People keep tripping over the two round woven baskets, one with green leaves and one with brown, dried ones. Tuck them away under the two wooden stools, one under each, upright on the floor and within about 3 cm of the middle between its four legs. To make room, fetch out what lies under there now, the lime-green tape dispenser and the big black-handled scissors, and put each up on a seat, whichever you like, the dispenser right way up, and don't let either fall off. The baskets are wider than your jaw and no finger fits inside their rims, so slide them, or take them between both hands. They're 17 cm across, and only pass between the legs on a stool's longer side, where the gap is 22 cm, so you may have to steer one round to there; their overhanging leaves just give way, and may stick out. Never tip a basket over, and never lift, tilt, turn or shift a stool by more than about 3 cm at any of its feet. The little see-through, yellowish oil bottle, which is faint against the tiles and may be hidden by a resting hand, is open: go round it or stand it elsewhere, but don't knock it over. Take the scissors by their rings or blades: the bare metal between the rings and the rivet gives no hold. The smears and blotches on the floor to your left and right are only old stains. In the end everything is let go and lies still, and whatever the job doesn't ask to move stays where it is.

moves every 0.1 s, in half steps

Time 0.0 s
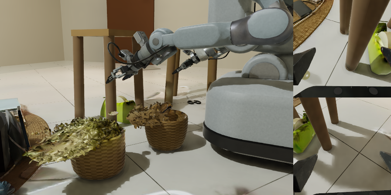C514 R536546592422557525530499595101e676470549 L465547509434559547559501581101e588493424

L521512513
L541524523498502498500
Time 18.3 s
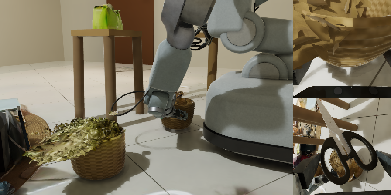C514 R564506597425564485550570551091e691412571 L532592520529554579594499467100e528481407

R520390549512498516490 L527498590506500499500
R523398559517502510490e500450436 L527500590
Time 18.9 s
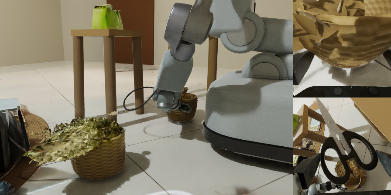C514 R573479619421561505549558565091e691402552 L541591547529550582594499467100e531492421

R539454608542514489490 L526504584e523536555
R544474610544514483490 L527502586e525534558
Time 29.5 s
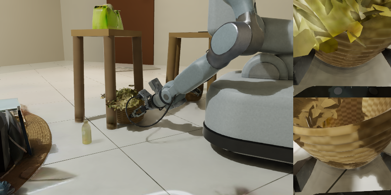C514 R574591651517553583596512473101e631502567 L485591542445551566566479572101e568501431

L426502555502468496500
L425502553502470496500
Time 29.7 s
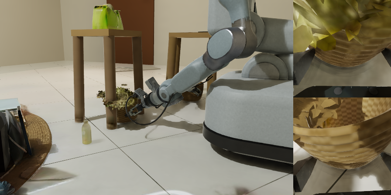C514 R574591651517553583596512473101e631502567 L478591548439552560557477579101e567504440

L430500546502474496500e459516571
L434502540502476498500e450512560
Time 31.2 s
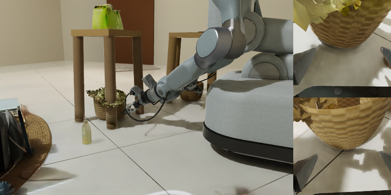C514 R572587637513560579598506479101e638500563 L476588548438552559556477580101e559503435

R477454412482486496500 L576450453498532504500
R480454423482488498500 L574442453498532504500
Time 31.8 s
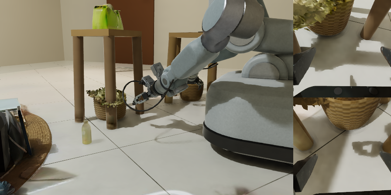C514 R568576620508570571599501488101e645497561 L493573531457552574579482559101e555487405

R499494496 L519466474498514502500
Re500502486 L511482491500506502500
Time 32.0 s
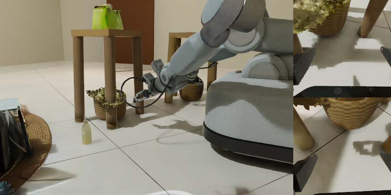C514 R567576620508570571599501489101e645497560 L495570529459552575581483556101e554484401

Re500502486 L506494499
L504498501
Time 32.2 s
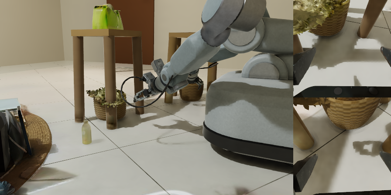C514 R568576620508571570599500489101e645497559 L495570529459552575582483555101e554483401

hold
hold
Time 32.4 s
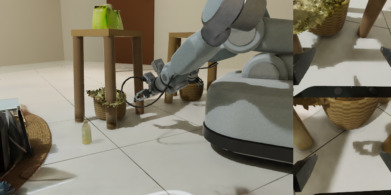C514 R568576620508571570599500489101e645497559 L495570529460552575582483555101e554483401

hold
hold
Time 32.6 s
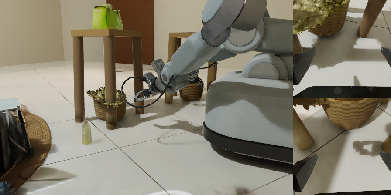C514 R568576620508571570599500489101e645497559 L495570529460552576582483555101e554483401

hold
hold
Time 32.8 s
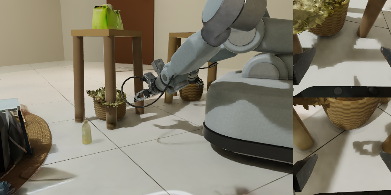C514 R568576620508571570599500489101e645497559 L495570529460552576582483555101e554483401

hold
hold
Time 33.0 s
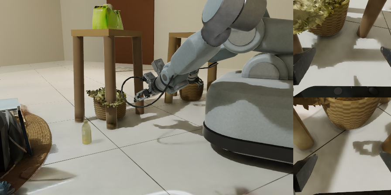C514 R568576620508571570599500489101e645497559 L495570529459552576582483555101e554483401

hold
hold
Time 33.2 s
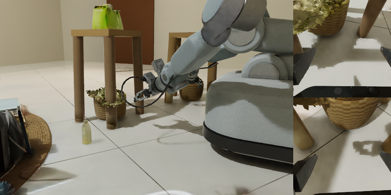C514 R568576620508571570599500489101e645497559 L495570529459552576582483555101e554483401

hold
hold
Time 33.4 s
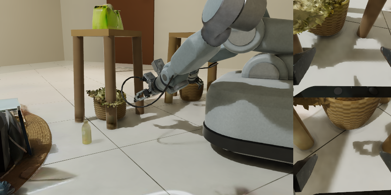C514 R568576620508571570599500489101e645497559 L495570529459552576582483555101e554483401

done
